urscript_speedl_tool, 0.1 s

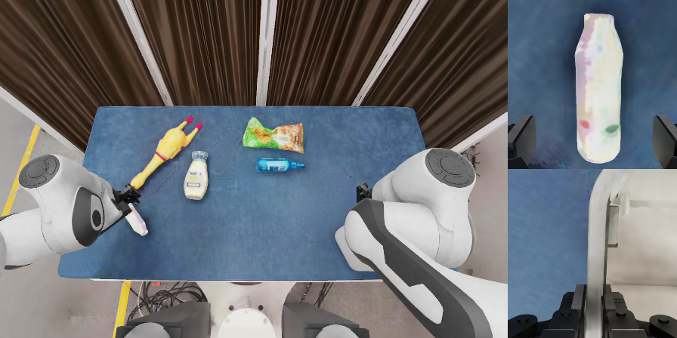R 290 690 154, 0 100 0, 42 0 -91, 8. L -366 770 182, 2 100 2, -76 2 -65, 70. Camera 854, 1 93 38, 100 -1 0

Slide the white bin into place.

speedl(in_tool([0.002, -0.003, -0.001, 0.00, 0.00, 0.00]), a=5) # right
rq_move(255) # right
speedl(in_tool([0.001, 0.009, 0.087, 0.00, 0.00, 0.00]), a=5) # left
rq_move(45) # left
